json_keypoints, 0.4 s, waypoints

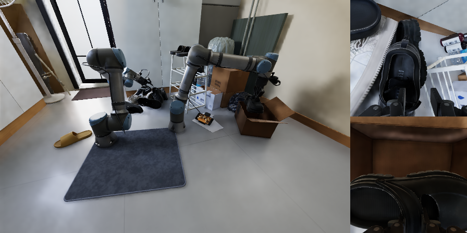R -145 -887 268, 0 -1 -100, -90 44 0, 22. L 574 -158 201, 24 -74 -63, -15 -67 72, 38. Camera -847 3 700, 80 -25 -54, -30 -95 0
{"right": {"points": [-144.5, -885.7, 388.2, -126.1, -896.1, 268.3, -163.8, -877.8, 268.2]}, "left": {"points": [544.7, -69.3, 276.4, 569.1, -177.2, 221.7, 578.0, -138.0, 179.4]}}

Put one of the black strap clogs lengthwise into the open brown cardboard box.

{"right": {"points": [-141.8, -885.4, 280.8, -133.8, -890.7, 160.8, -151.8, -882.1, 160.9]}, "left": {"points": [544.7, -69.3, 276.6, 569.2, -177.1, 221.6, 578.0, -138.2, 179.7]}}
